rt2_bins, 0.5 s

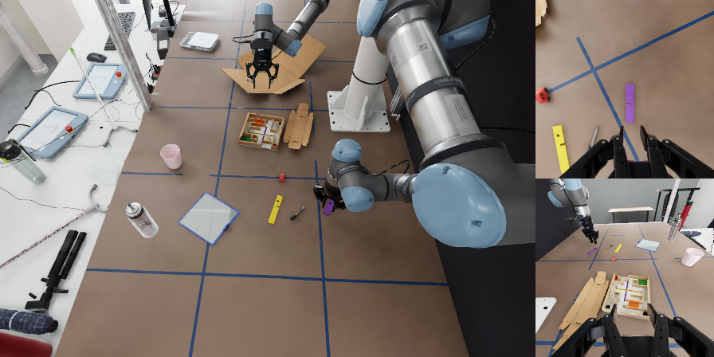R 436 42 168, 0 71 -71, 100 0 0, 62. L 174 555 56, 0 0 -100, -90 44 0, 35. Camera 372 1111 1020, 2 -57 -82, -100 -3 -1

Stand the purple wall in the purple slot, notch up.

0 128 128 128 128 128 128 74 128 127 115 128 128 128 154
